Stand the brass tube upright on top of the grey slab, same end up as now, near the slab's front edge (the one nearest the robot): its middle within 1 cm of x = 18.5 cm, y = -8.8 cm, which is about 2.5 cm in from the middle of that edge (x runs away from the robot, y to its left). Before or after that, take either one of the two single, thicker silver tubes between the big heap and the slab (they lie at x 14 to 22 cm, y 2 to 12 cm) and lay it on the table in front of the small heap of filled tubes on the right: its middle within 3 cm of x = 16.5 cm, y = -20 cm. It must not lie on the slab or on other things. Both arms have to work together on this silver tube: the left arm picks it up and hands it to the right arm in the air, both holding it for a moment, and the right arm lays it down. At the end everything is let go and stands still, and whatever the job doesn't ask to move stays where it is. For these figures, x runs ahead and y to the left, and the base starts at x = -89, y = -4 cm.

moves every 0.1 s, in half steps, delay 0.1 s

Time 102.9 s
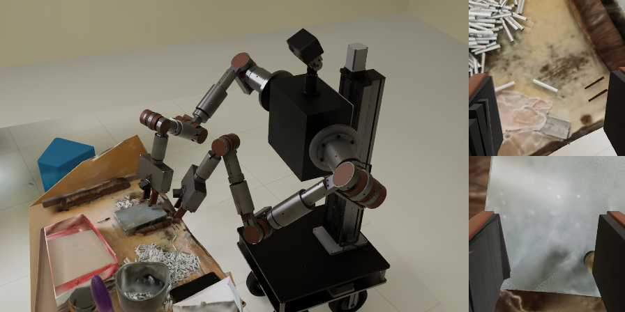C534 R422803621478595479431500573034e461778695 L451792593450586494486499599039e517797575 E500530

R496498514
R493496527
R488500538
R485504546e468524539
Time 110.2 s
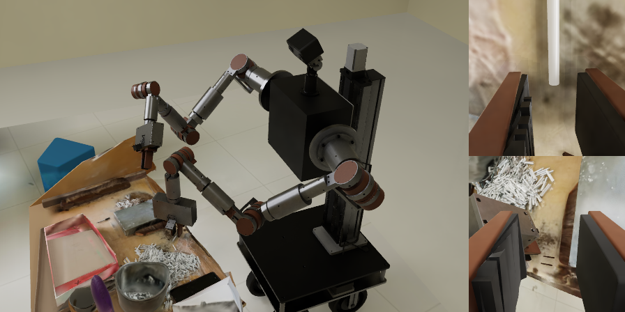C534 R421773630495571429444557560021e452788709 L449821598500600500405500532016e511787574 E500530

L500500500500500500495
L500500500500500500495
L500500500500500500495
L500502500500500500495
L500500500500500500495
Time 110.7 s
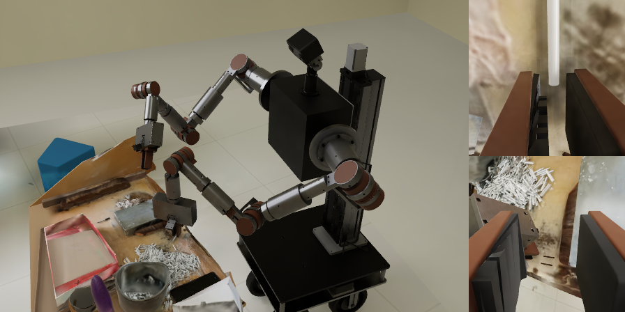C534 R421773630495571429444557560021e452788709 L449821598500600500405500532007e511787574 E500530

L500500500500500500495
L500500500500500500495
L500500500500500500495
L500500500500500500495
L500500500500500500507
hold
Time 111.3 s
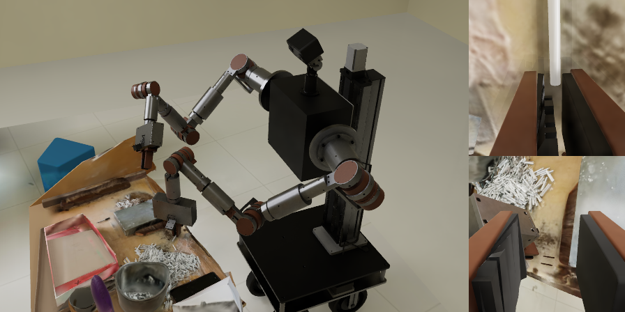C534 R421773630495571429444557560021e452788709 L448821598500600500405500532006e511787574 E500530

hold
hold
L500492500
L500482500
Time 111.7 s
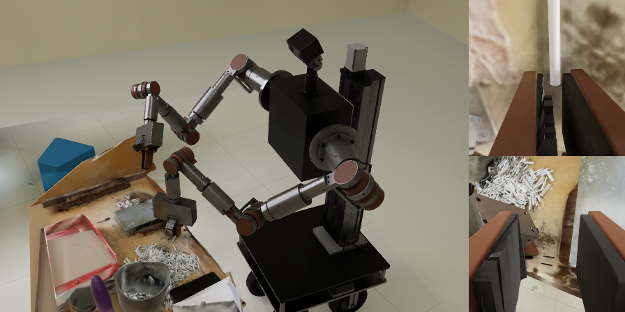C534 R421773630495571429444557560021e452788709 L448821598500600500405500532006e511787574 E500530

L496466505507506505500
L491454511513514510500e488480456
L480454522524530521500e495494435
L472454525532542531500
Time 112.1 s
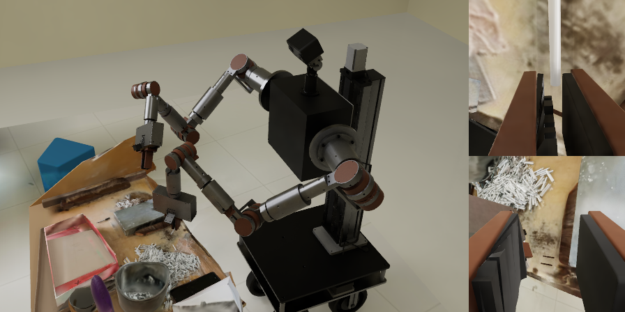C534 R421773630495571429444557560021e452788709 L447814600494600508409492540006e510785569 E500530

L469458532537548540500
L467460536541550548500
R500504496 L467462536536548552500e537546438
R499510491 L467462536532546557500e539546443
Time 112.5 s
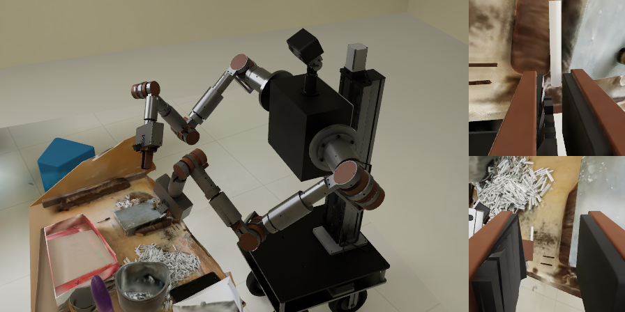C534 R421773630495571429444557561021e452788709 L441805607475589537433456560006e513790560 E500530

R499518482 L471464533530542563500
R497524477 L470462535529536564500
R499528476 L471466533526530563500
R500528474 L473468532524526562500
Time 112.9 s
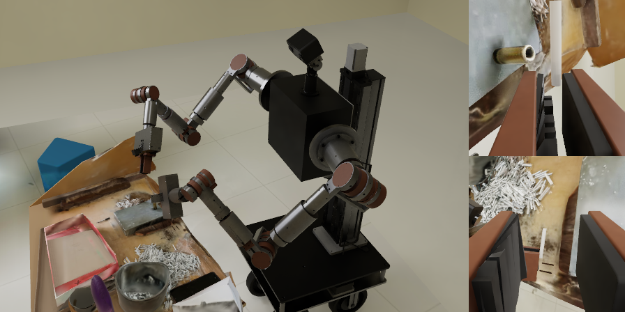C534 R420777626495571429445557561021e453789709 L432794617455556570491419558006e523802552 E500530

R500522480 L482478523516516544500
R501514487 L487490514511508526500
R500506494 L494494508505504513500
Le500498489
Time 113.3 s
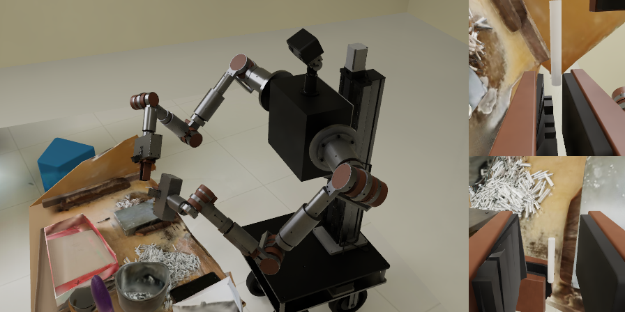C534 R420781622495571429445557561021e455791708 L429790621450533580522416549006e529808552 E500530

Le498496488
hold
hold
hold
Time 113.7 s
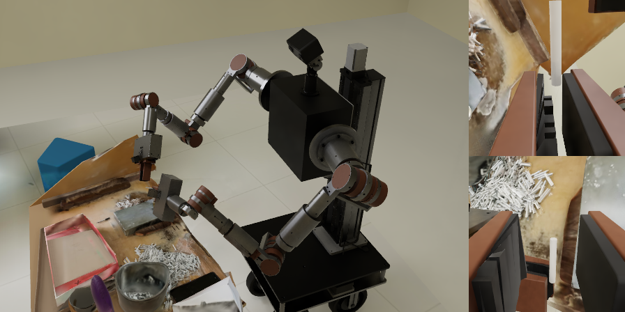C534 R420781622495571429445557561021e455791708 L428790621449532580522415548006e529808551 E500530

R499504497
R500508496
R501516492
R501520487
R499518487
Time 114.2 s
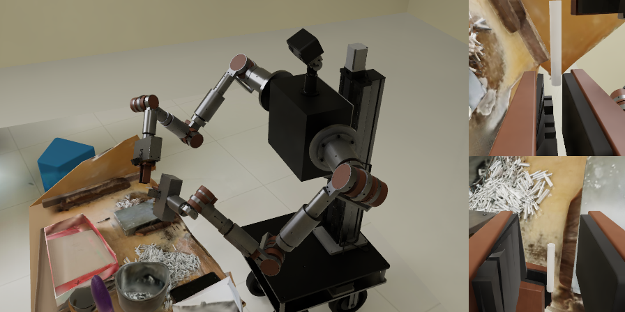C534 R420783621495571429445557561021e456792708 L428790621449532580522415548006e529808551 E500530

R499516487
R500510489
R500506494e493504510
R501502498500500500495e491502511
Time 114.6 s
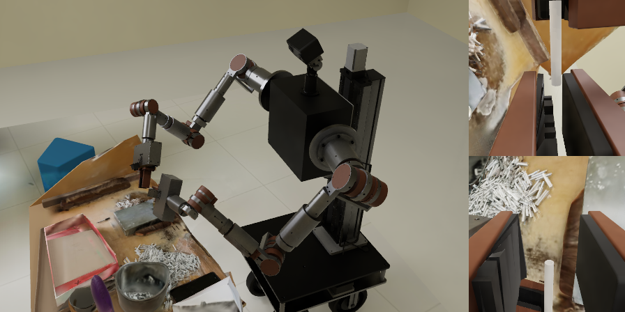C534 R420786618495571429444557561021e457792708 L428790621449532580522415548006e529808551 E500530

R497502501500500500495
R498500499500500500494
R500500500500500500494
R500500500500500500495
